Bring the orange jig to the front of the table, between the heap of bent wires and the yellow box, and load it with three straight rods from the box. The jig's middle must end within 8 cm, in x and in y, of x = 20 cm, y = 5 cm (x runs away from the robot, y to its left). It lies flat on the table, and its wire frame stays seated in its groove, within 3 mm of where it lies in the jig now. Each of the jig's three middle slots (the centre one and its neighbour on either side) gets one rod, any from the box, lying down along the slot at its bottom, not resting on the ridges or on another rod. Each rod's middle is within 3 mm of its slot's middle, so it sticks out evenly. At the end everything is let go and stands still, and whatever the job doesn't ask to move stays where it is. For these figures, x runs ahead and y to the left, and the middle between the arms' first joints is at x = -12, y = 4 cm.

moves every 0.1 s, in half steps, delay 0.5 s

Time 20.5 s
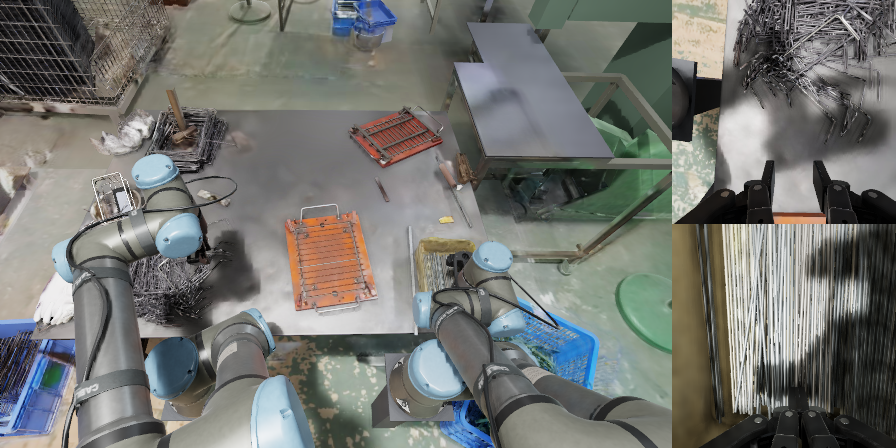C555 R589742345500600502600500499002 L421697361500600500484500599036

R477390516500498500498
R440426539502472500498
R413458557502446498498
R392494569502424498498
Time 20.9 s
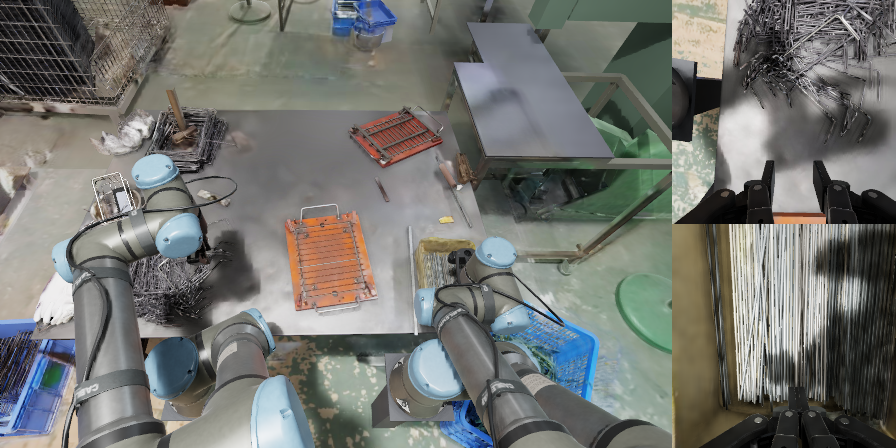C555 R589732344500600501600500499002 L421697361500600500484500599036

R389500571500420498498
R394508567500418498498
R400506564500418498498
R404508560500418498498
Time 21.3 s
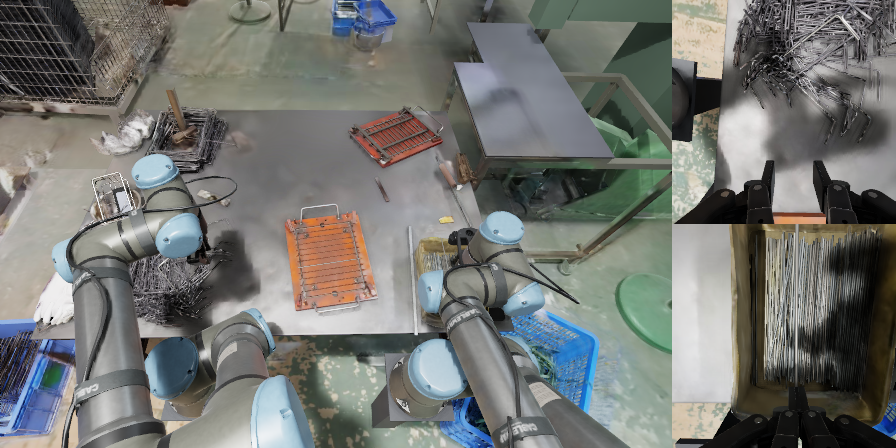C555 R580718350500600502599500514002 L421697361500600500484500599036

R406508560500418498498
R404508560502418498498
R404506562502418500498
R396508565500416500498
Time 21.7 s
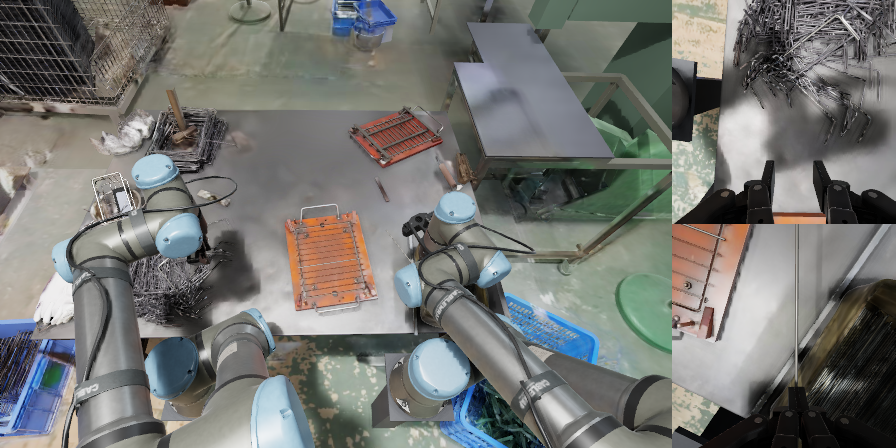C555 R561718362500600502579498561002 L421697361500600500484500599036

R389508571500416498498
R390522569500426498498
R396534565502434498498
R430564544500462500498
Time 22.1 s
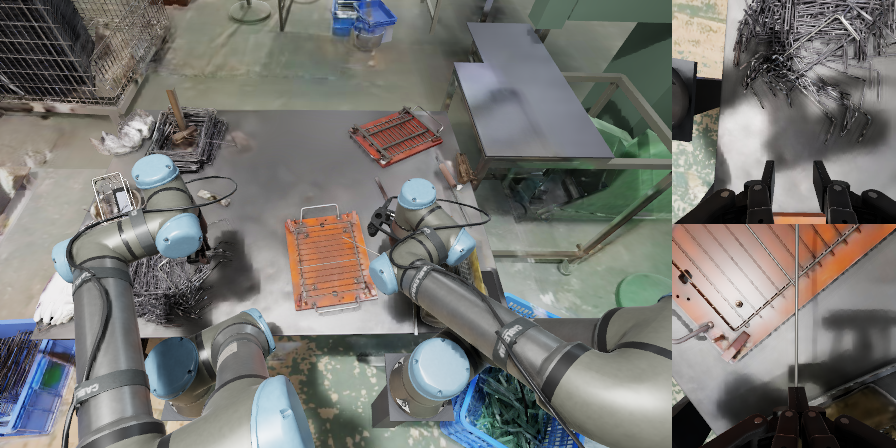C555 R543720373500600503538497593002 L421697361500600500484500599036

R458582526500484500498
R487574509
R494552503
R500524500
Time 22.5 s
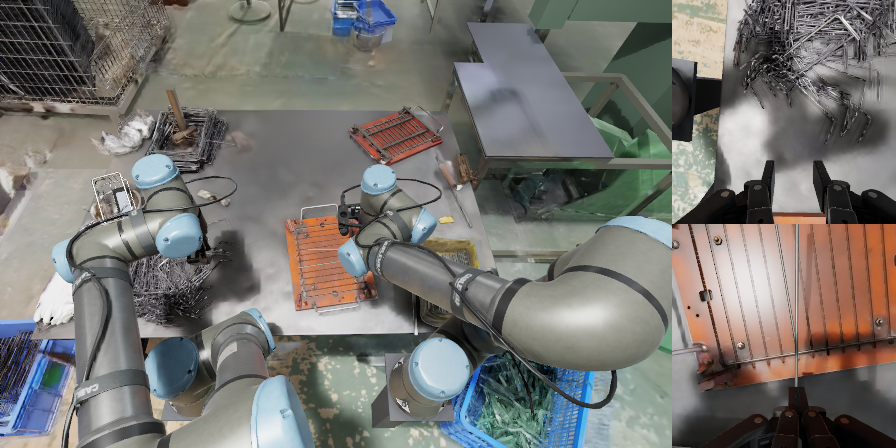C555 R524724386499600503490497599002 L421697361500600500484500599036

R500510500
hold
hold
hold
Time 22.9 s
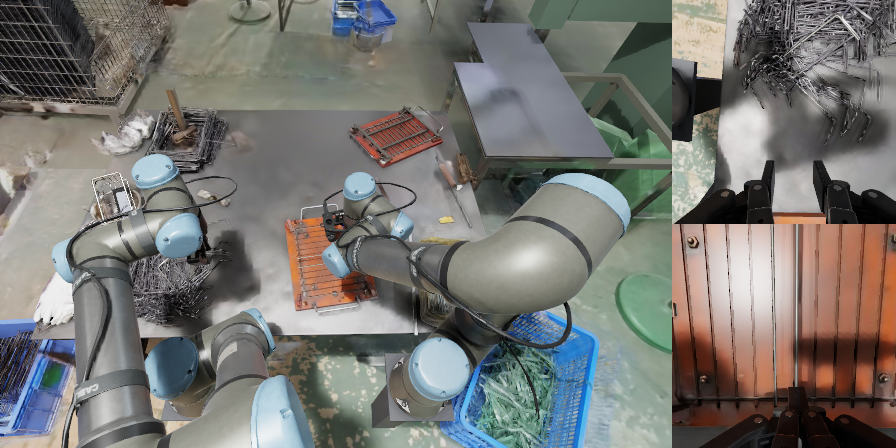C555 R518736389499600503483497598002 L421697361500600500484500599036

R500502500
R500506500
R500508502
R502510500
R502506500
R502506500
hold
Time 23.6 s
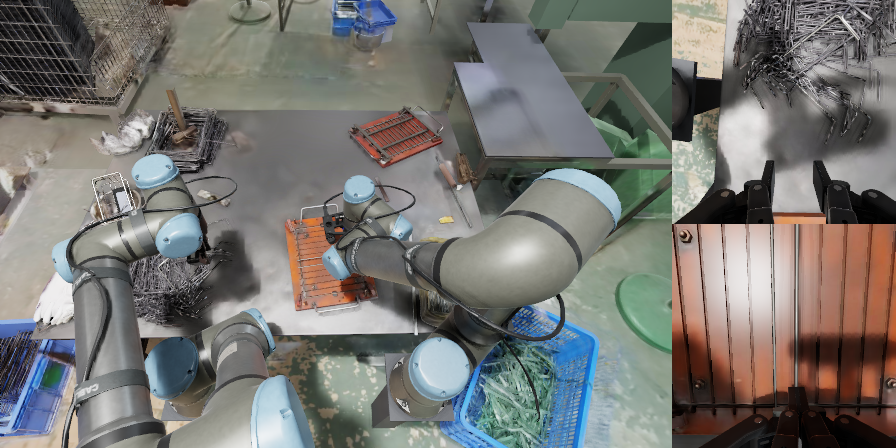C555 R518738389499600503483497599002 L421697361500600500484500599036

hold
R502500498500500500514
hold
hold
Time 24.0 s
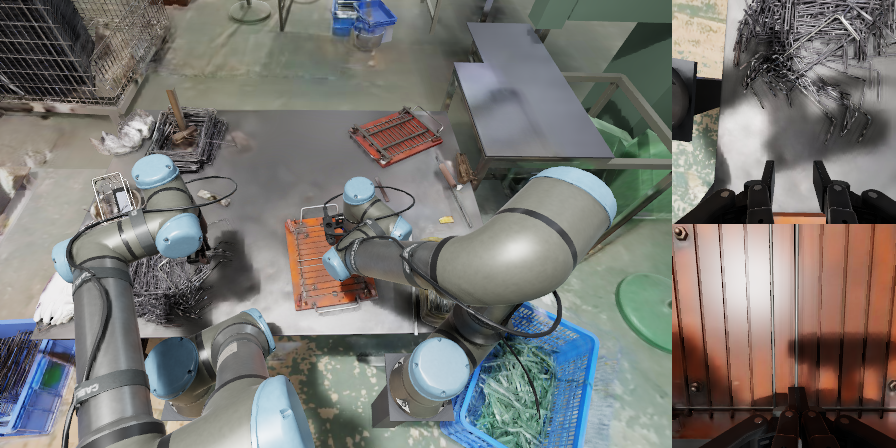C555 R518739389499600503483497598002 L421697361500600500484500599036

R500500502500500500492
R500500502500500500490
R500500500500500500491
R498500500
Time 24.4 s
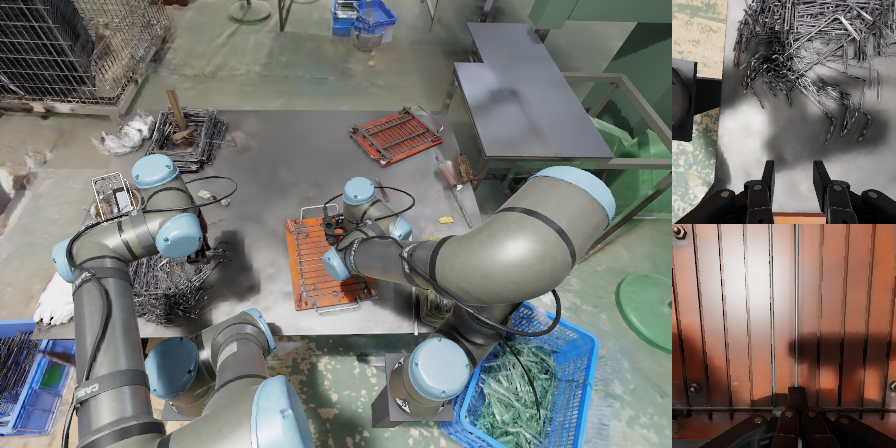C555 R519739389499600503483497598013 L421697361500600500484500599036

hold
R500482500
R500464500
R511430493
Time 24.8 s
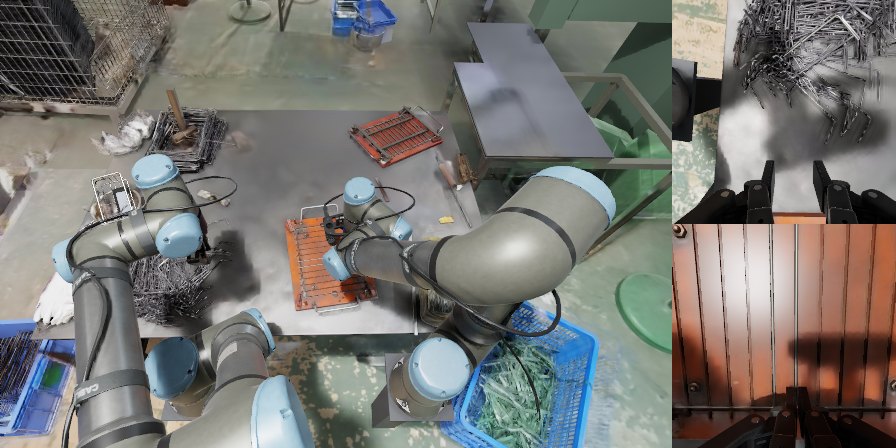C555 R519739389499600503483497598005 L421697361500600500484500599036

R523414488500502500500
R559424471500528502500
R584448457500552502500
R603474447500572502500
R601484447502574502500
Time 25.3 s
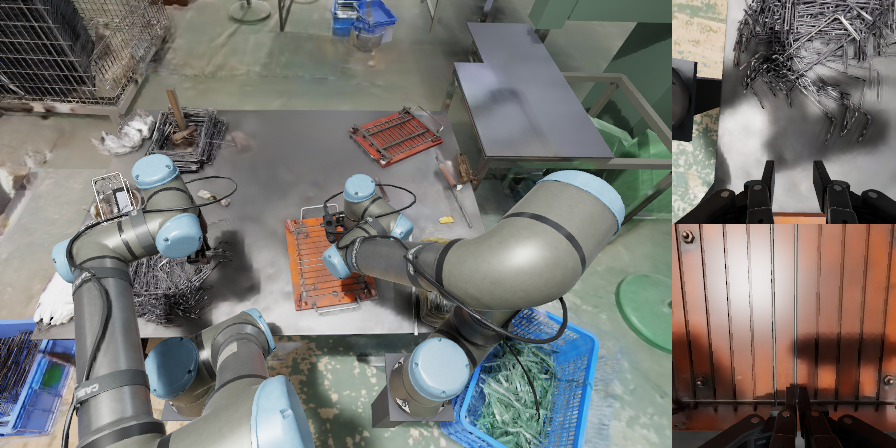C555 R519734389499600503483497599006 L421697361500600500484500599036

R599492450500578502500
R593492452500578502500
R588492454500576502500
R586494453502576502500
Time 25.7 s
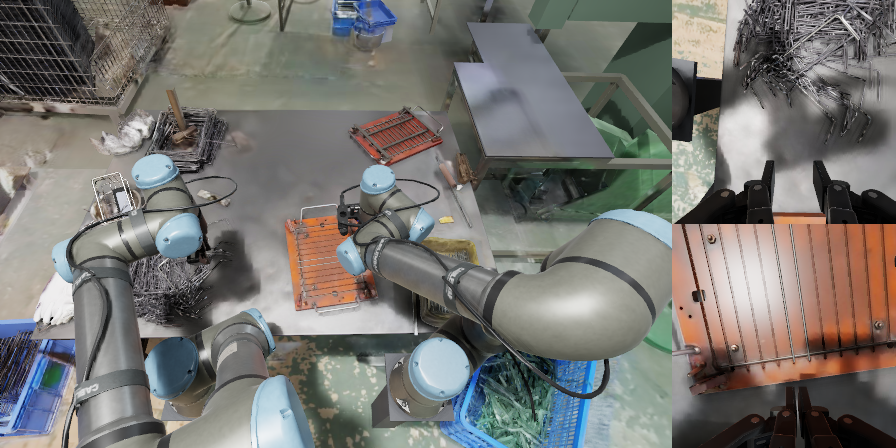C555 R532722382499600503509497600006 L421697361500600500484500599036

R586494455500576502500
R586494455500578504500
R589492452500576504500
R593492450500576502500
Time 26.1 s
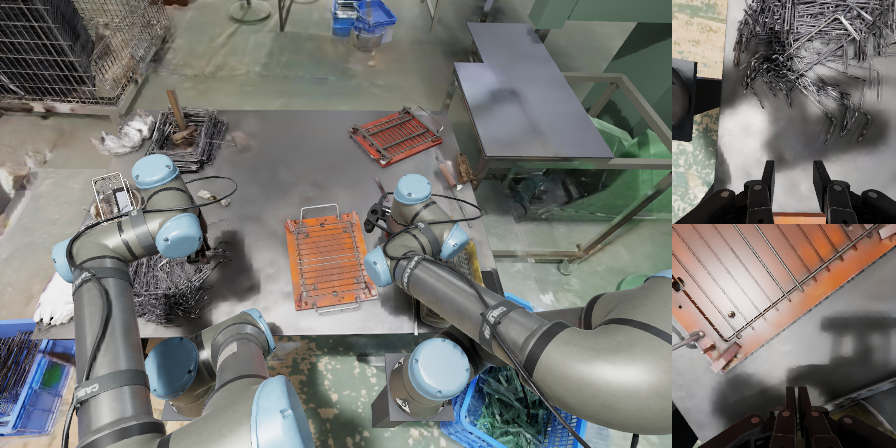C555 R550721373499600504556497583006 L421697361500600500484500599036

R599492446500574502500
R605492445500574502500
R593512450500558502500
R578532459500544502500
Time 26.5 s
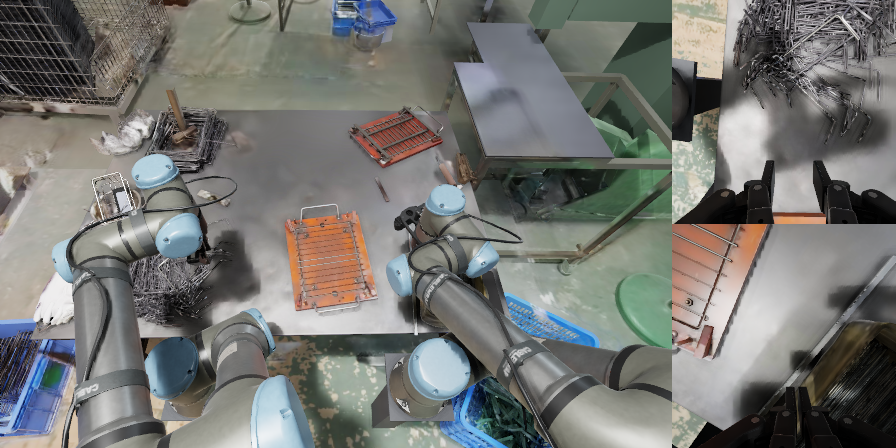C555 R565719365499600504588499547006 L421697361500600500484500599036

R544570476500520500500
R523592486500510500500
R505592494
R502574496
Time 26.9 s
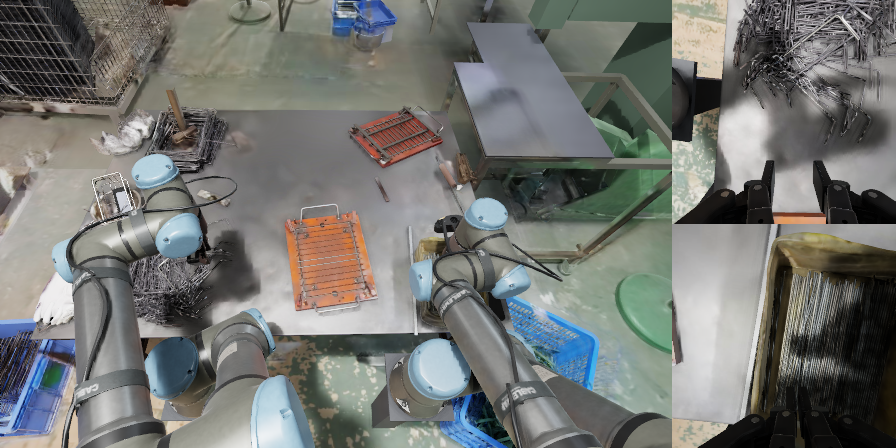C555 R584718356500600504600500503006 L421697361500600500484500599036

R500550500
R500540498
R500520498
R500510498
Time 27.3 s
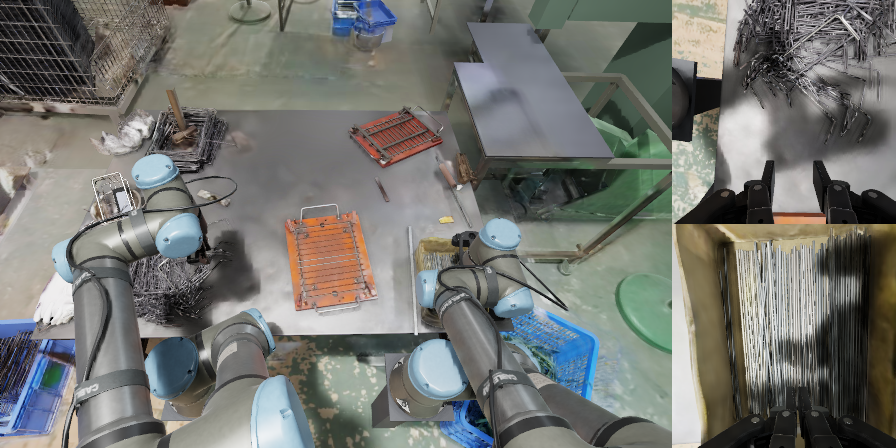C555 R590733352500600505600500494006 L421697361500600500484500599036

hold
hold
hold
hold
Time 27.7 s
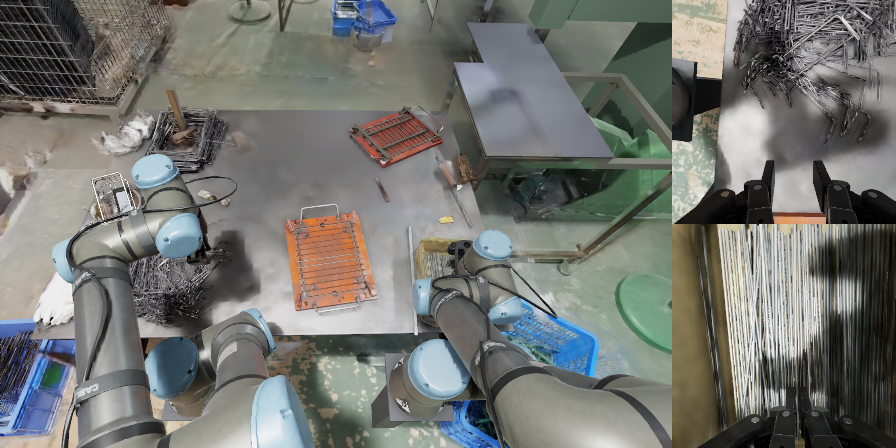C555 R590740352500600504600500494006 L421697361500600500484500599036

R500502500
R500506500
R500508498
R500510498500498500500
R500508498
R502506500
R502504500
hold
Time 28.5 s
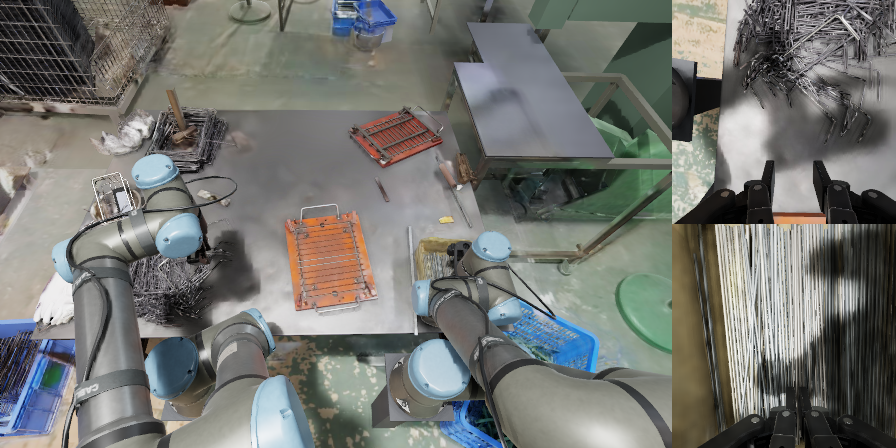C555 R590741352500600504600500494006 L421697361500600500484500599036

R500502500
hold
R498502500500500500494
R498500500500500500494
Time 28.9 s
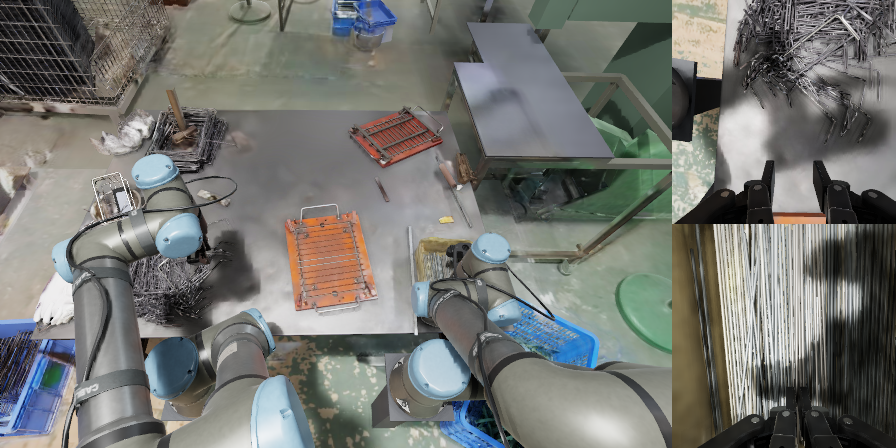C555 R590742352500600504600500495006 L421697361500600500484500599036

R498500500500500500494
hold
hold
hold
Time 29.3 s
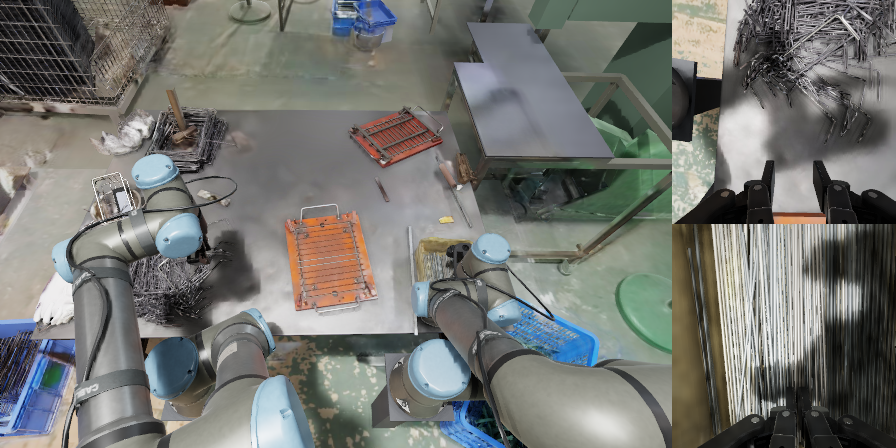C555 R590742352500600505600500495005 L421697361500600500484500599036

R500488500
R500474500
R500438502
R500414502
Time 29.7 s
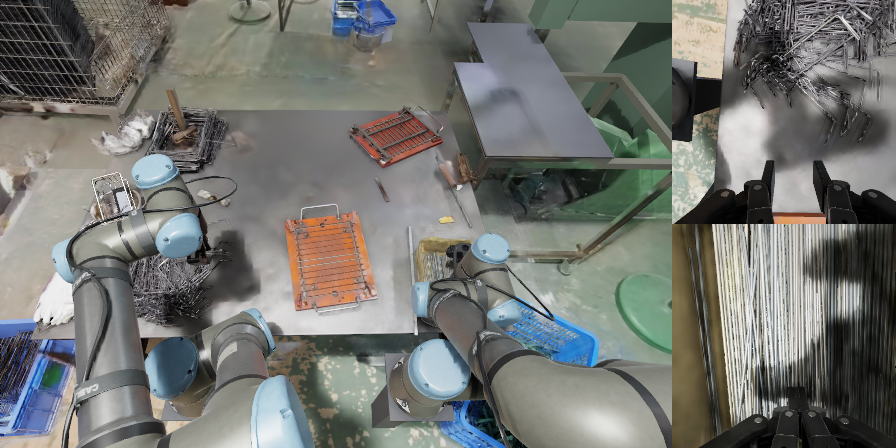C555 R590742352500600505600500495002 L421697361500600500484500599036

R493392507
R485388509
R454414526500482500498
R428444538500464498498
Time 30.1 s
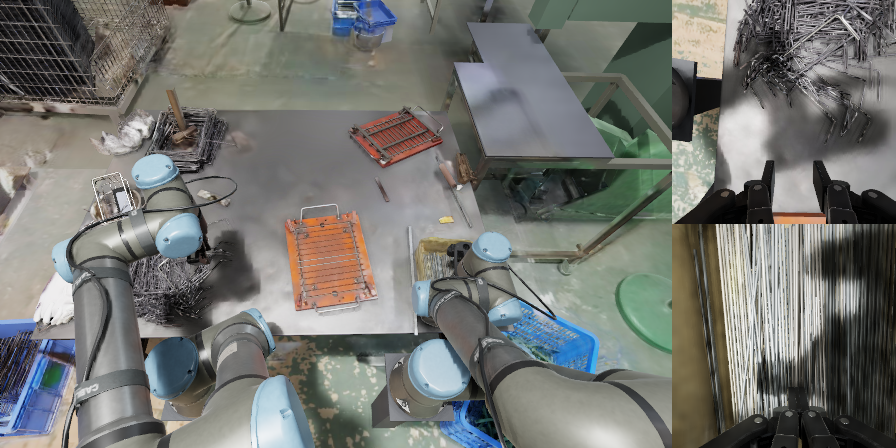C555 R590738352500600504600500495002 L421697361500600500484500599036

R399482553500440498498
R388496561500430498498
R386508560500422498498
R393508557500422498498
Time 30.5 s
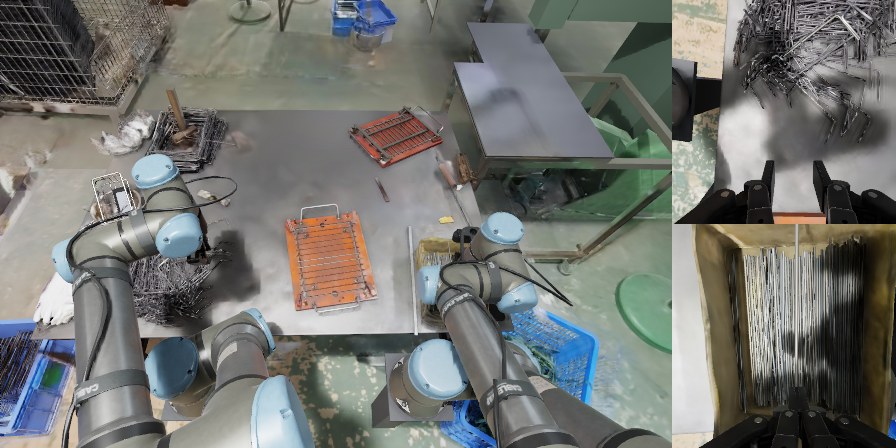C555 R587719354500600504600500496002 L421697361500600500484500599036

R401508554500422496498
R403506554500422496498
R405506552500422498498
R405506550500424498498
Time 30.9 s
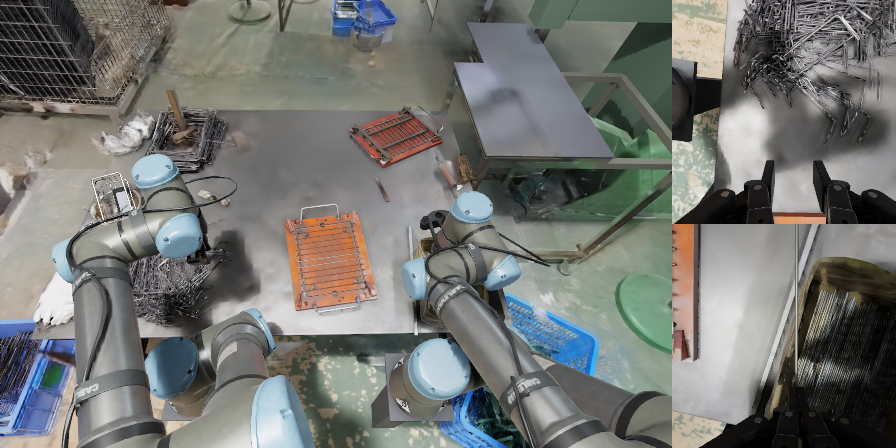C555 R567718364500600504593499538002 L421697361500600500484500599036

R401508552500424498498
R399506553500422498498
R390508559500422498498
R384508562500422498498
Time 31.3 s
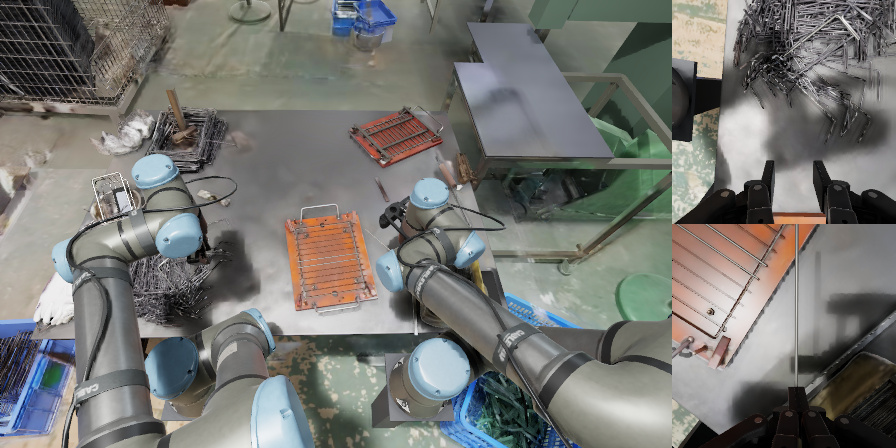C555 R549719373500600504563497578002 L421697361500600500484500599036

R391526557500434498498
R403540552500446498498
R439566533500472498498
R464578521500488500498
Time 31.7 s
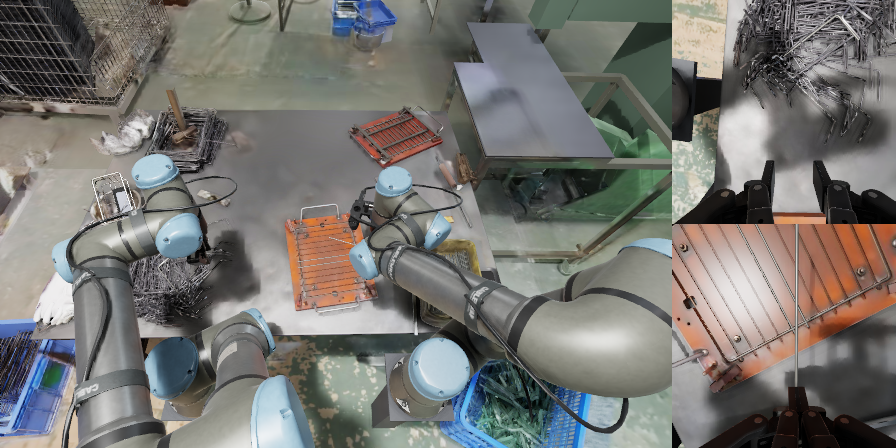C555 R531720383499600503518497598002 L421697361500600500484500599036

R492568505
R496548502
R500520500
R500510500
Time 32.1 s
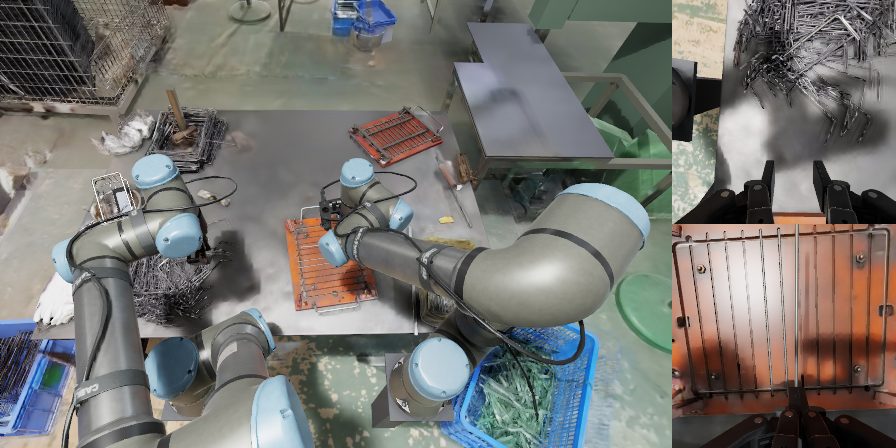C555 R513727393499600503483497598002 L421697361500600500484500599036

hold
hold
R500504500
R500506500
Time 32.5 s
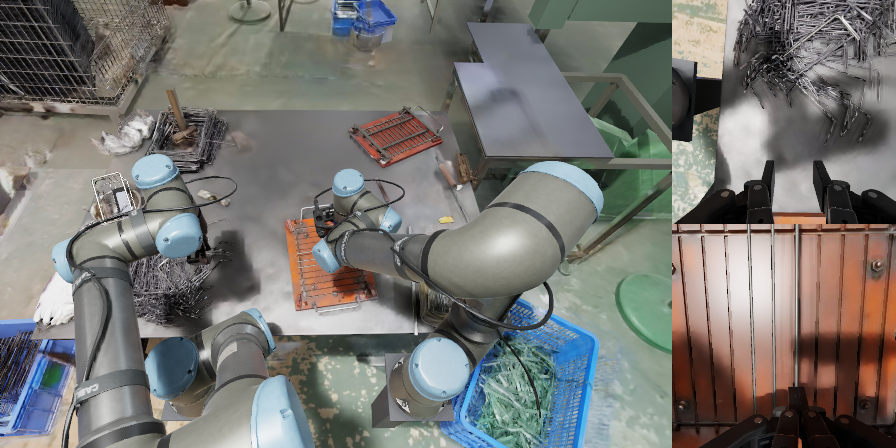C555 R512737393499600503483497598002 L421697361500600500484500599036

R500508500
R500506500
R500506500
R500506500
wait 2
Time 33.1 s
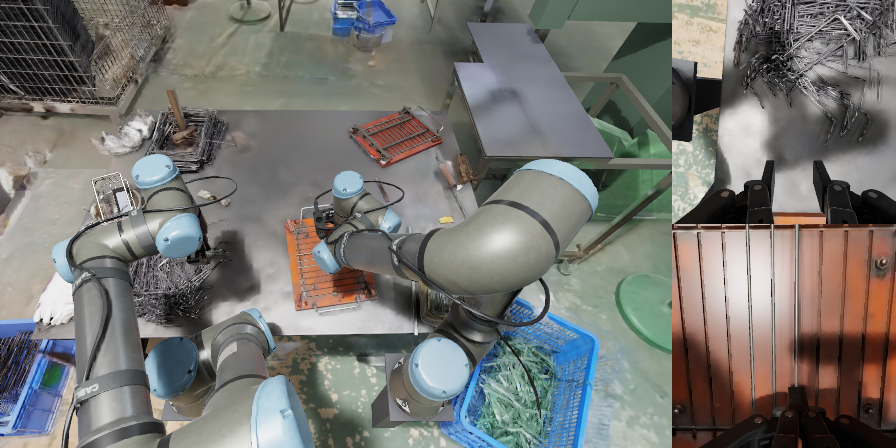C555 R512738393499600503483497598002 L421697361500600500484500599036

R500500500500500498514
hold
hold
R500498502500500500492
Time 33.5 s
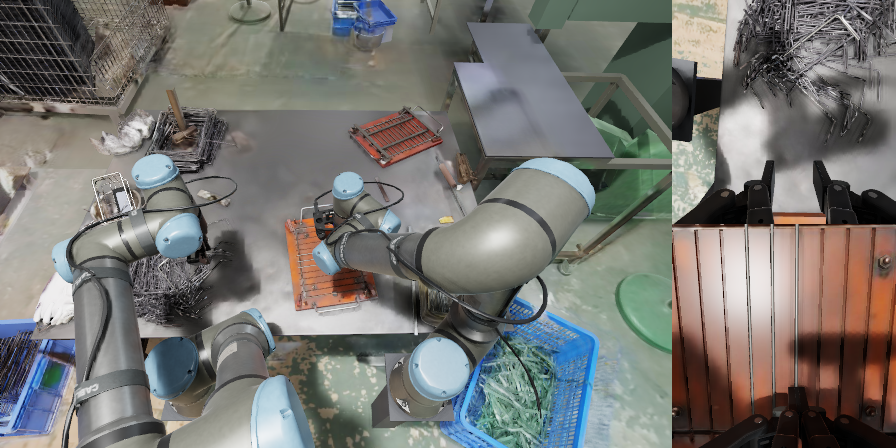C555 R512739393499600503483497598002 L421697361500600500484500599036

R500498502500500500490
R500498502500500500491
hold
hold
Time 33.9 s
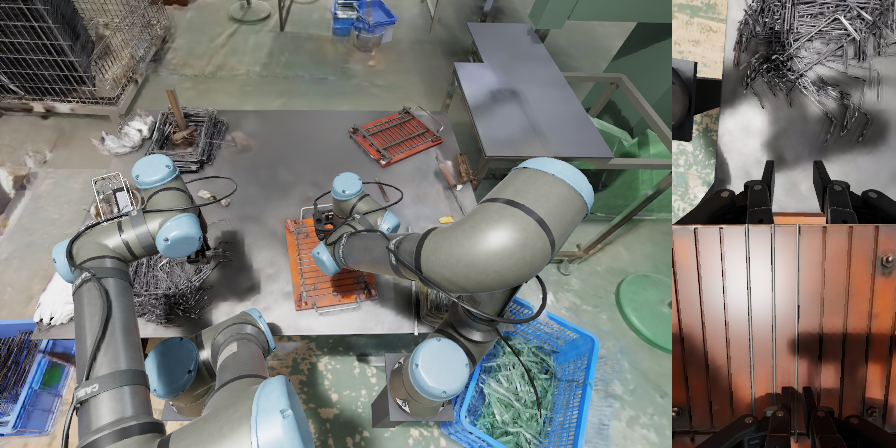C555 R512739393500600503482497598015 L421697361500600500484500599036

R500482500
R500462500
R506420495
R511392487
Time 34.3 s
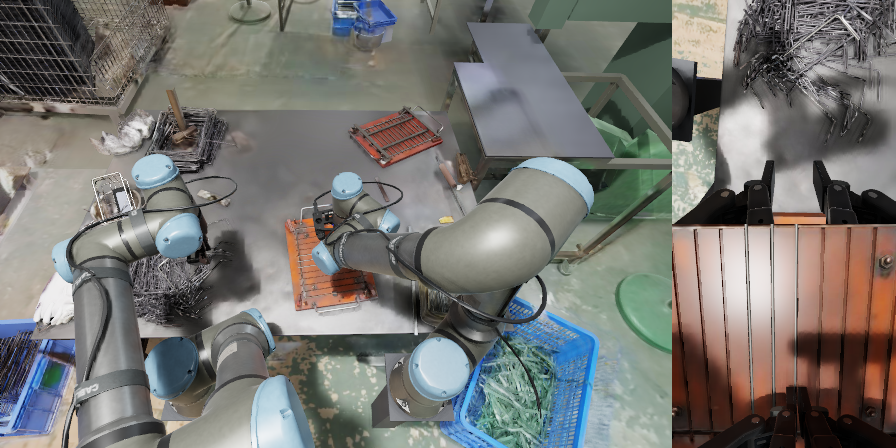C555 R511739393499600503482497598005 L421697361500600500484500599036

R518384481500500500534
R520398480500500500534
R516430483500500500532
R511450489502500500520
R504478496502500500508
